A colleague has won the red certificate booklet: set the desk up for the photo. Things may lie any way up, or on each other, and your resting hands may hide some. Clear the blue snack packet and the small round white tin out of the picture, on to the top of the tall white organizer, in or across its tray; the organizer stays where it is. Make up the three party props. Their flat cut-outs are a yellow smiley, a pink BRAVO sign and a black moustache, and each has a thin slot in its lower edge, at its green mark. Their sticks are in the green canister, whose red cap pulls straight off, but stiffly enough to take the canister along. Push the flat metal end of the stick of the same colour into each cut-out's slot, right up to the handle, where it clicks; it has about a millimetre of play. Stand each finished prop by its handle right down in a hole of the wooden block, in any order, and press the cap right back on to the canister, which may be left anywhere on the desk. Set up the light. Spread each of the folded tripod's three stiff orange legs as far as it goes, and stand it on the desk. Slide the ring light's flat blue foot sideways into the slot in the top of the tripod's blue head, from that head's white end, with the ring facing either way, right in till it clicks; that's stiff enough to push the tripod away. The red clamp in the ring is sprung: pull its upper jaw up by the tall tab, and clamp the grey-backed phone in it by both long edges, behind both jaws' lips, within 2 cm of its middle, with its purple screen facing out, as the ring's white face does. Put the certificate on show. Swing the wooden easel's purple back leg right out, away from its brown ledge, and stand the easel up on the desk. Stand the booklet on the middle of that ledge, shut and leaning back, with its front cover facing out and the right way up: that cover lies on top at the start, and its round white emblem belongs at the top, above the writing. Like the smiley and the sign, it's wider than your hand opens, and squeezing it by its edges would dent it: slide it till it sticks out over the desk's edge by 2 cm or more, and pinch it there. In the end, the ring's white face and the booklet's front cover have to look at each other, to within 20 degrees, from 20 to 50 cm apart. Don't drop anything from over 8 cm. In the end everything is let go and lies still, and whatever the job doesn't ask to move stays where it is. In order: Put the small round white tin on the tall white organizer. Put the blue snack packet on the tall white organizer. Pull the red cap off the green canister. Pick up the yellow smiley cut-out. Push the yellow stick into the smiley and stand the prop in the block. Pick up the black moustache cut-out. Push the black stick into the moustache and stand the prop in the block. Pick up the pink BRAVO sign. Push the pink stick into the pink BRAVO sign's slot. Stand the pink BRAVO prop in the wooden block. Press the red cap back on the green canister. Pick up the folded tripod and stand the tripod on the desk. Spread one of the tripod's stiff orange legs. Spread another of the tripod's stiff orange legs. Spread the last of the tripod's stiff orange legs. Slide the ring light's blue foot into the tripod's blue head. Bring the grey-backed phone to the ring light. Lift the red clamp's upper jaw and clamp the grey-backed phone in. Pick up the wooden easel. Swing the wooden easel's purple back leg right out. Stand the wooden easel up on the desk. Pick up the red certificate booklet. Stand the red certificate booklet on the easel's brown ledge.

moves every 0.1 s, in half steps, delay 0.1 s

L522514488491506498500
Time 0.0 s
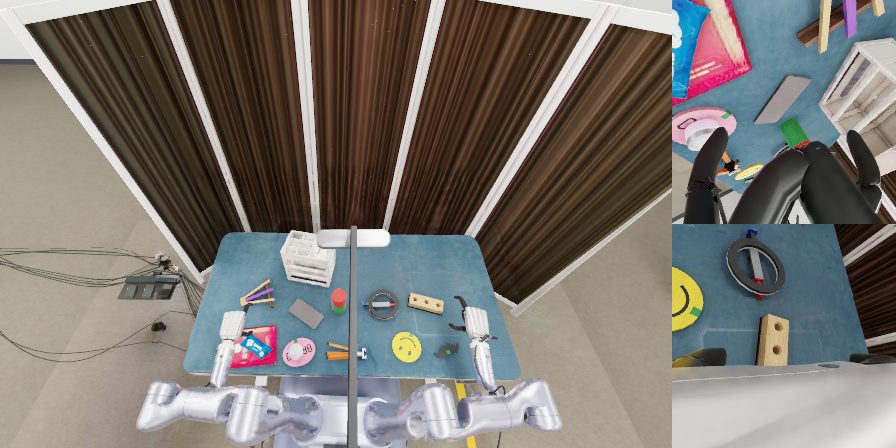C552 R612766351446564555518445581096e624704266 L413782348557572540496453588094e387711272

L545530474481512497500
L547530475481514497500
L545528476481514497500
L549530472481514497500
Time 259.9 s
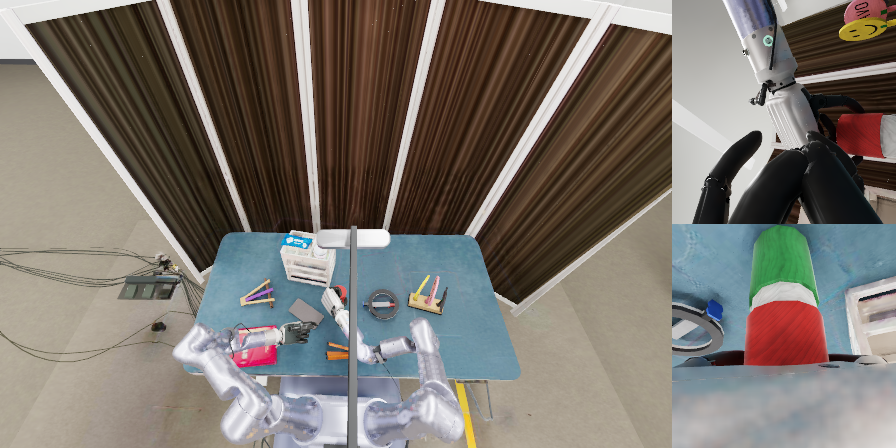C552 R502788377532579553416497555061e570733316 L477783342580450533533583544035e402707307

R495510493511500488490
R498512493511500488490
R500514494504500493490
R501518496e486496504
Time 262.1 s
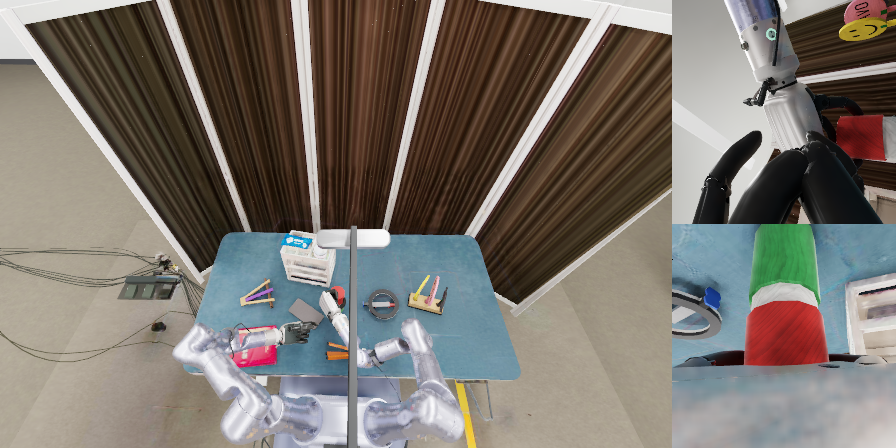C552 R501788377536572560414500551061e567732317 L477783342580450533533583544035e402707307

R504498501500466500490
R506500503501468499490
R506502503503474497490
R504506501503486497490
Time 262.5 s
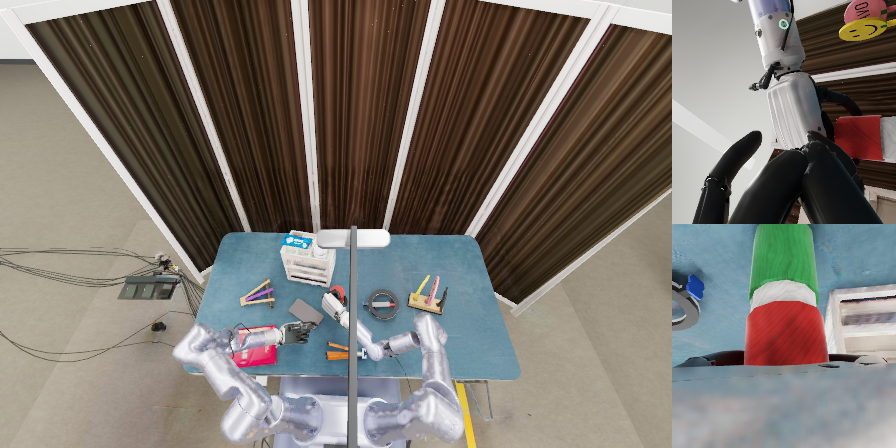C552 R501788377521572566405499531061e575726319 L477783342580450533533583544035e402707307

R506510503
R501512501
R503512503
R506512500
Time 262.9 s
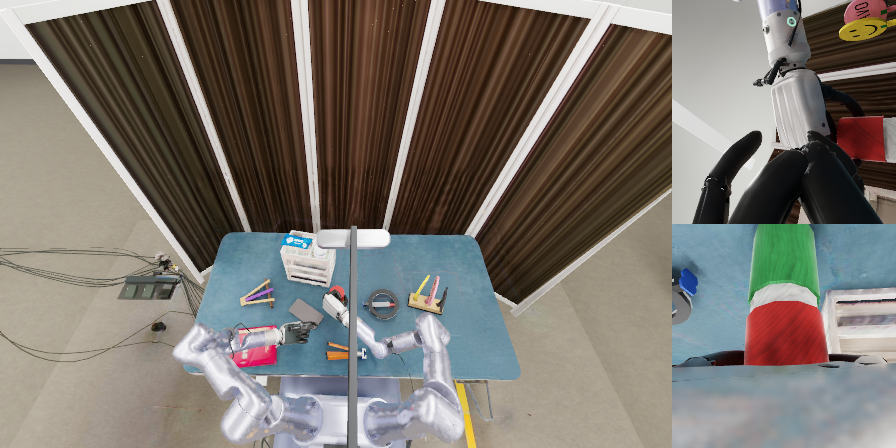C552 R501789377519571568404500527061e577726319 L477783342580450533533583544035e402707307

R505512497
R505512497
R505512497
R505512497
R505512497
R504510498
R504510498
R505510497
R505510497
R504510498
R504510498
R504510498
R504510498 L482486517510486504509
R505510497 L466474532517474508509
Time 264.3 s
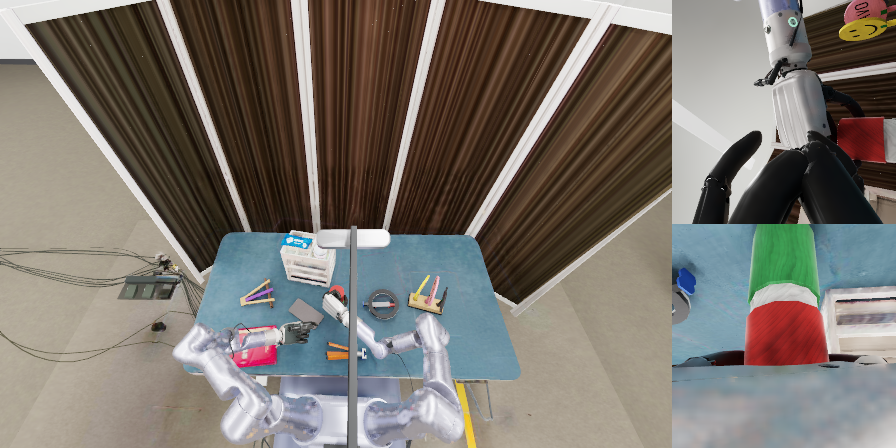C552 R501789377519570569404499527061e577726318 L477782342580450533532582546036e401706305

R505510497 L453472541516466509513
R504510498 L451474542516466509511
R504510498 L458480540518470510513
R504510498 L467486540519474512510
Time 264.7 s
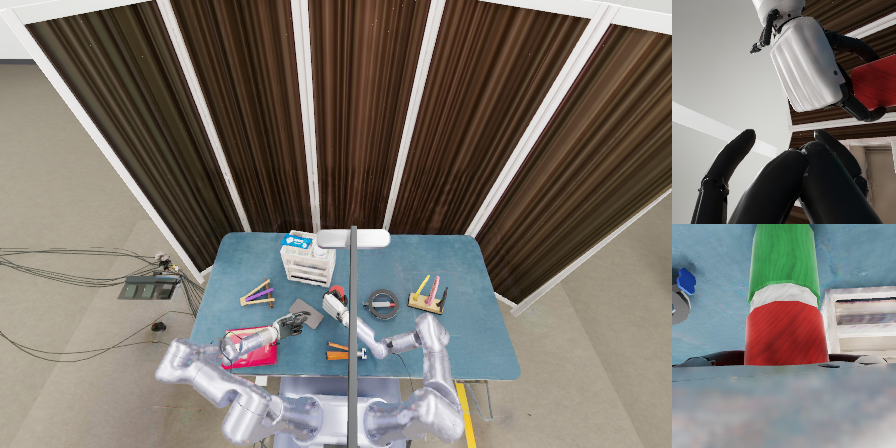C552 R501789377519570569404499527061e577726318 L470777350577450541515576563049e393705294

R504510498 L478496539518482513512
R505510497 L488506537518488516510
R505510497 L498514536521496519512
R504510498 L505520537519500520509
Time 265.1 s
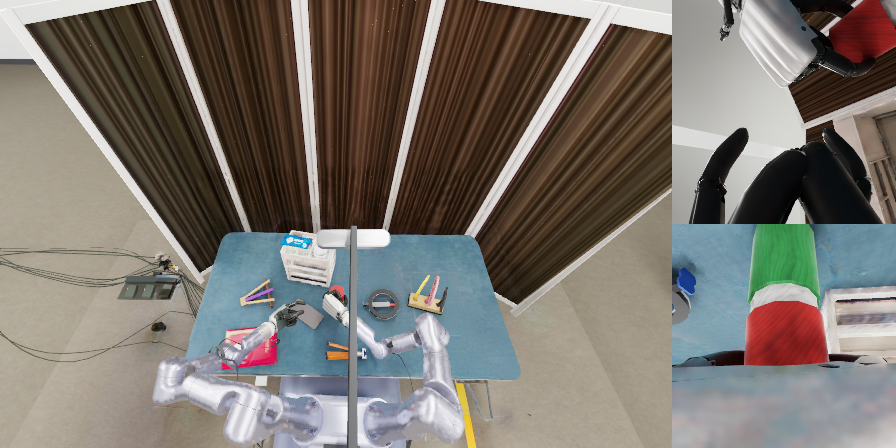C552 R501789377519570569404499527061e577726318 L466777358580455540499565576062e390711285

R504510498 L509526538521502524512
R504510498 L513526536521504522509
R504510498 L517530532520506523511
R505510497 L523530531523508526509
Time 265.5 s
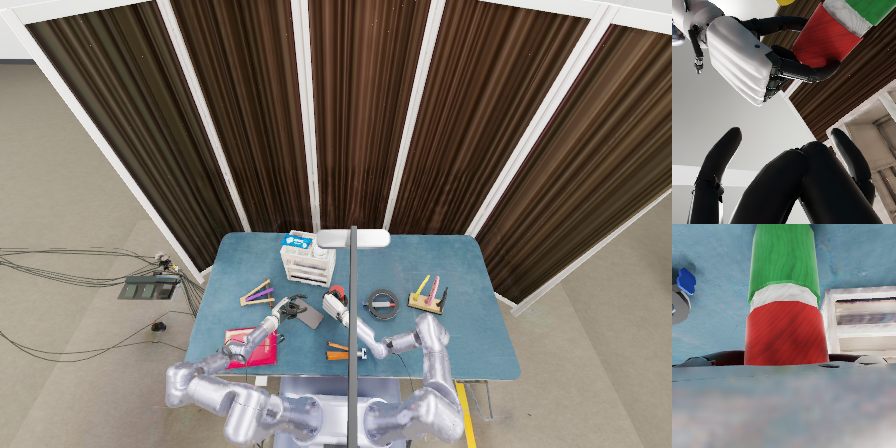C552 R501789377519570569404499527061e577726318 L467783365589466529491550586073e393719284

R505510497 L527530530522508523506
R504510498 L531534525521510524500
R504510498 L535538521521510524505
R504510498 L539538519521512524505
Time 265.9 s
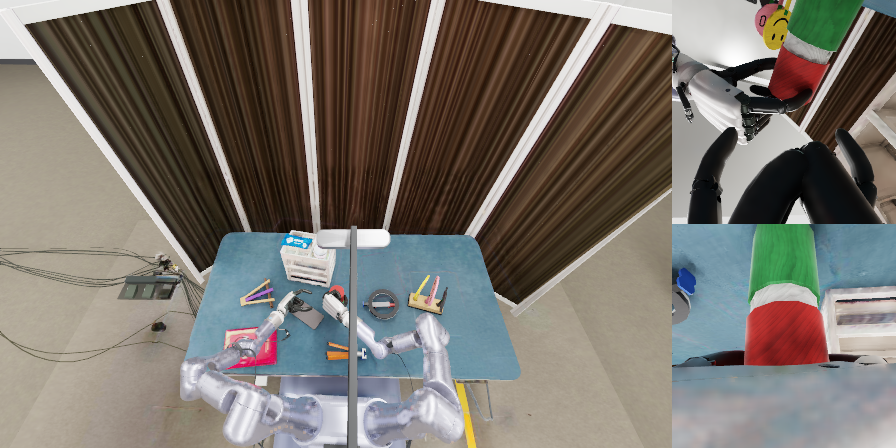C552 R501789377519570569404499527061e577726318 L472790371596481518489532594079e399726289

R504510498 L542540516520512526505
R504510498 L543540515521514527500
R504510498 L529522507511508512500
R504510498 L524520506509508511500
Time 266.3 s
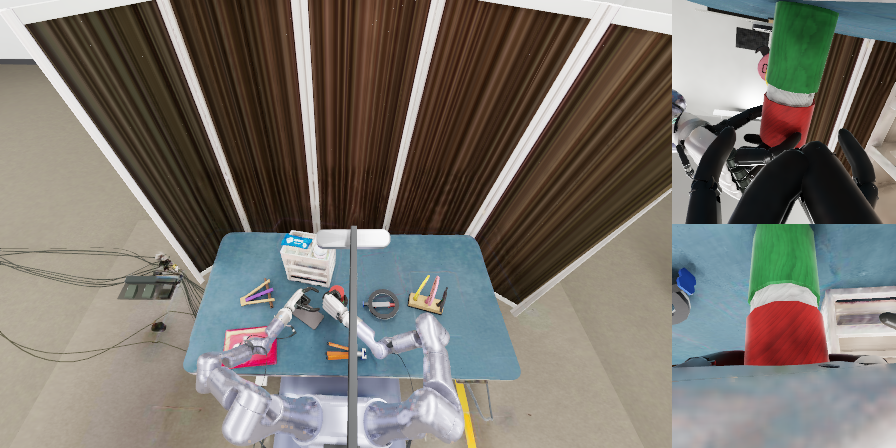C552 R501789377519570569404499527061e577726318 L478798374600497508492517598082e406732294

R504510498 L523526510514508518500
R504510498 L527526508514508518500
R504510498 L521514503506504508500
R504510498 L514512502505504507505
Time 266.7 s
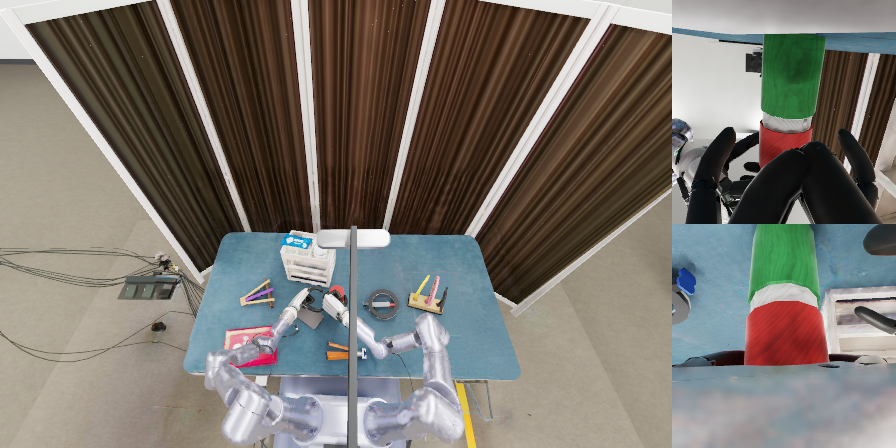C552 R501789377519570569404499527061e577726318 L482802376600508503496508600082e410735297

R505510497 L514512505506504508505
R504510498 L514512505506506508500
R504510498 L514510502506504505500
R504510498 L511512502506504508500
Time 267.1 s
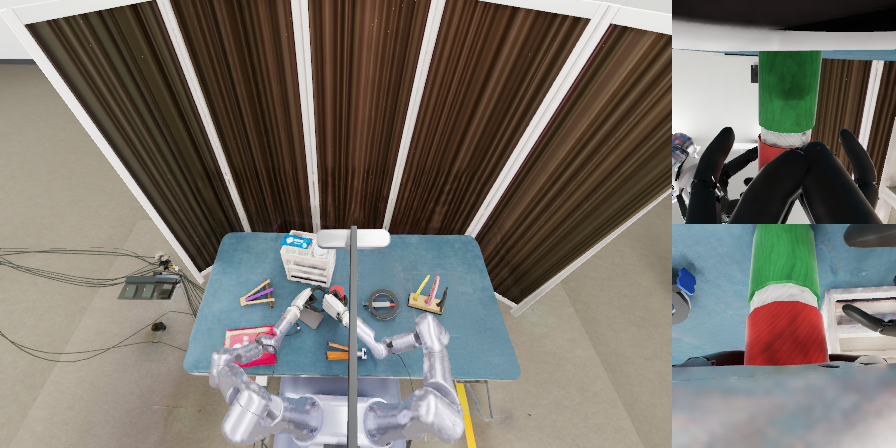C552 R501789377519570569404499527061e577726318 L484804377599513501498504600084e413737298

R504510498 L513512501505504507500
R504510498 L513510504506504505500
R504510498 L510508501504502504500
R504510498 L507504498
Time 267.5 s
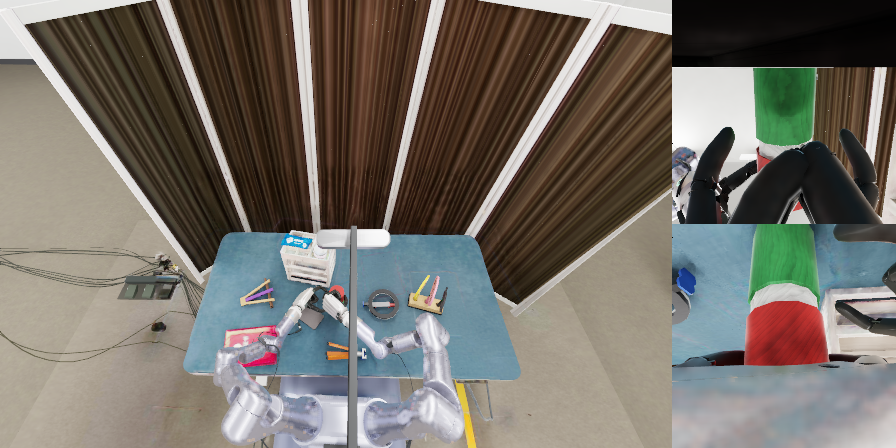C552 R501789377519570569404499527061e577726318 L486806378598518500501500600084e415738299

R504510498 L504500498
R504510498
R504510498
R504510498
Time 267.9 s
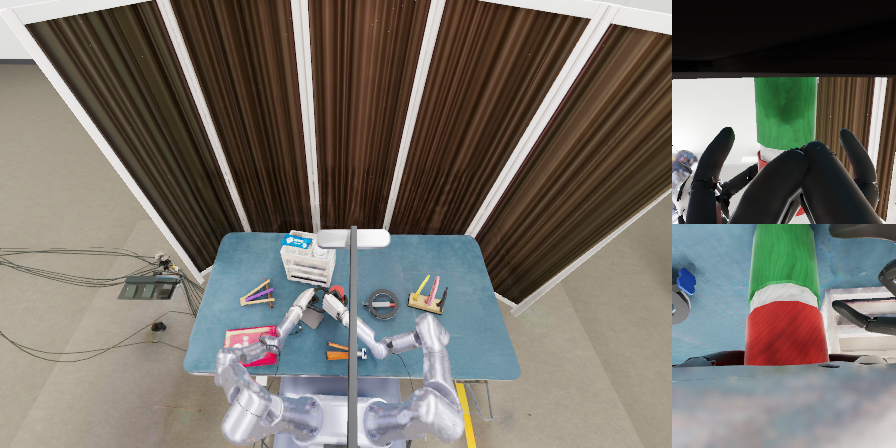C552 R501789377519570569404499527061e577726318 L487807378598518499501499600084e416739299

R504510498
R504510498
R504510498
R505510497
R504510498
R504510498
R504510498
R504510498
R504510498 L518504500
R504510498 L533506500
R504510498 L537506498
R504510498 L527506500
R504510498 L521504500
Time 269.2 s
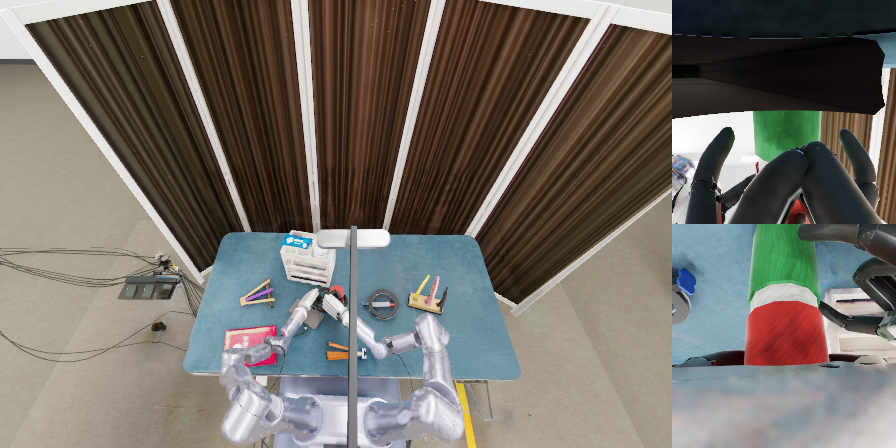C552 R501789377519570569404499527061e577726318 L492808377598518499501499600084e419741299

R504510498 L518502500
R504510498 L516502501
R504510498 L510502501e509496514
R504510498 L509502502e508494515
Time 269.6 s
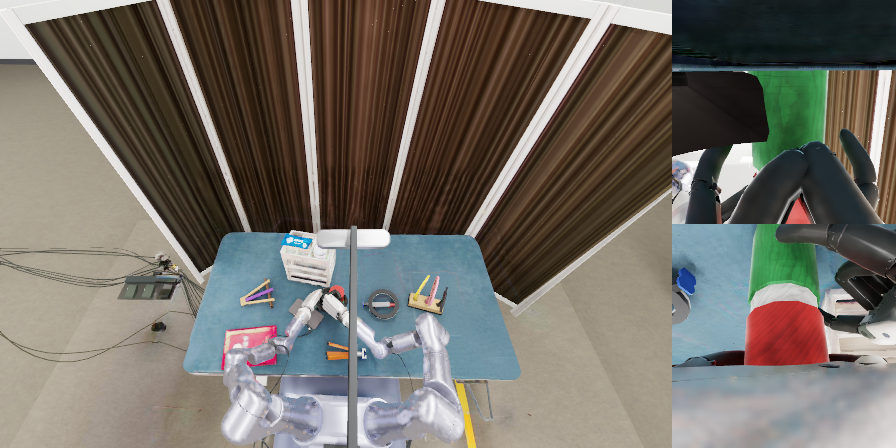C552 R501789377519570569404499527061e577726318 L496808377598518500501499600084e421742300

R504510498 L510502504
R504510498 L511502502
R504510498 L510502498
R504510498 L504500501500500500460
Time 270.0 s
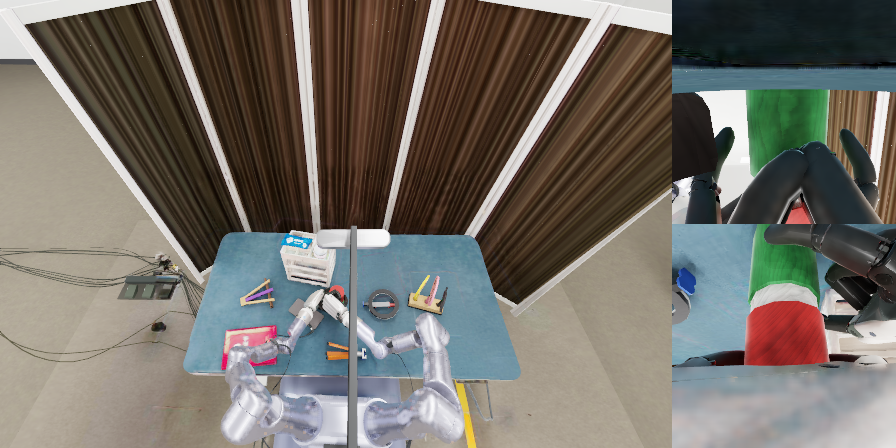C552 R501789377519570569404499527061e577726318 L498809377598518499501499600084e423741301

R504510498 L500500503500500500460
R504510498 L500500503500502500460
R505510497 L500500500500502500460
R505510497 L500500500500500500460
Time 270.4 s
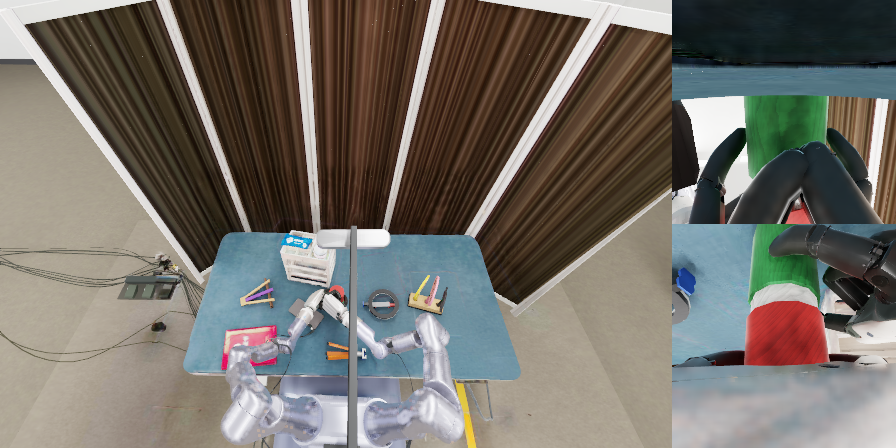C552 R500789377519570569404499527061e577726318 L498809378598517499501500600063e423742301

R504510498 L500500500500500500460
R504510498
R505510497
R505510497
R504510498
R504510498
R505510497
R505510497
R504510498
R504510498
R505510497
R505510497
R504510498
R504510498
R505510497497494500490
R505510497497486500490
R505510497500484497490
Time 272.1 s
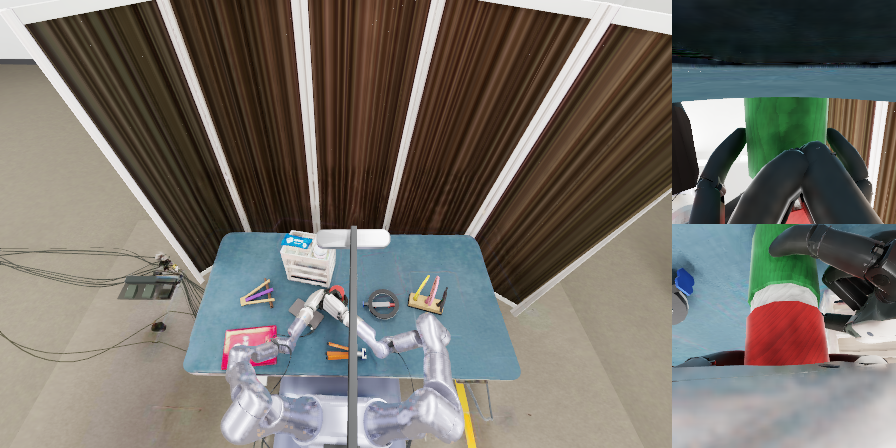C552 R501789377516571569403498525061e577725319 L498809378598517499501500600063e423741301

R504510498500484497490
R503504500501484499490
R501500499503482497490
R500500500501482499490
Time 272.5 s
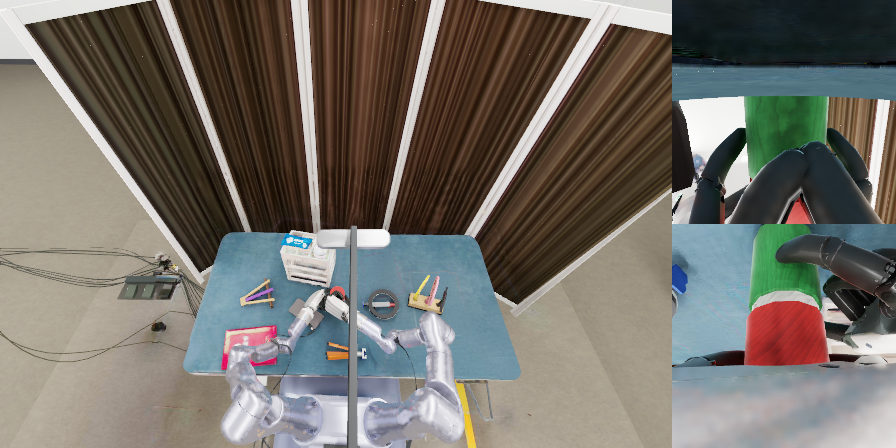C552 R501790377509571570401498514061e580723319 L498809377598517499501500600063e423741301

R500500500503482500490
R500498500504482498490
R500498500504482498490
R499498499504482498490
